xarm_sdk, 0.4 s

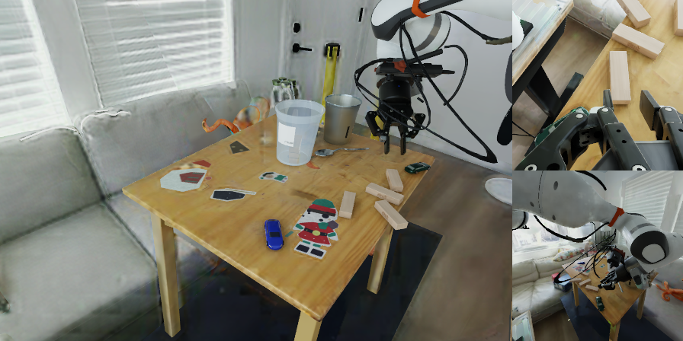R 440 -158 60, -33 67 -67, 90 43 -1, 34. Camera 323 605 420, 48 -71 -52, -83 -56 0
arm.set_servo_cartesian([439.5, -157.7, 59.6, -178.8, -48.0, 114.5])
arm.set_gripper_position(327)

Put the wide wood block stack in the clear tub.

arm.set_servo_cartesian([438.0, -154.5, 60.0, -179.8, -48.3, 114.7])
arm.set_gripper_position(322)
